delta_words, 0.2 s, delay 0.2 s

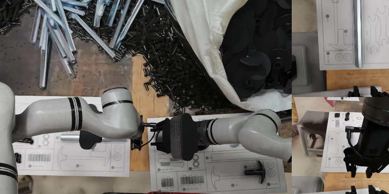R 27 963 123, -62 78 4, -1 -7 100, 30. L -17 964 127, 10 100 -1, 5 0 100, 30. Camera 1034, 0 97 24, 100 0 0

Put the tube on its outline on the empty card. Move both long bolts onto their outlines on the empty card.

R left 54 down 7 away 4 tipaway 1 tipleft 1 open 1 L left 56 down 5 near 1 tipleft 1 open 1
